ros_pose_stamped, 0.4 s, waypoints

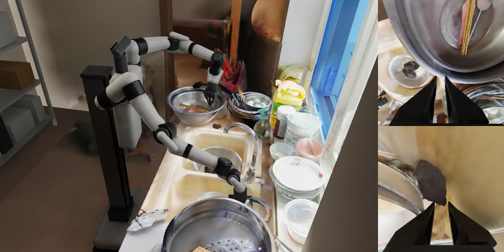R 572 -423 86, 7 -33 -94, 99 -8 10, 29. L 409 188 291, -4 2 -100, 35 94 0, 17. Camera 444 -1289 1143, -9 82 -56, 99 11 0
right_pose: {position: {x: 0.5717, y: -0.4230, z: 0.0861}, orientation: {x: 0.729, y: 0.662, z: -0.089, w: 0.148}}
right_gripper: {position: 0.0291}
left_pose: {position: {x: 0.4086, y: 0.1884, z: 0.2914}, orientation: {x: -0.175, y: -0.984, z: -0.004, w: 0.021}}
left_gripper: {position: 0.0165}

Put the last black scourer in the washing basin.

right_pose: {position: {x: 0.5724, y: -0.4194, z: 0.0815}, orientation: {x: 0.727, y: 0.666, z: -0.089, w: 0.143}}
right_gripper: {position: 0.0296}
left_pose: {position: {x: 0.4086, y: 0.1885, z: 0.2914}, orientation: {x: -0.175, y: -0.984, z: -0.004, w: 0.021}}
left_gripper: {position: 0.0181}
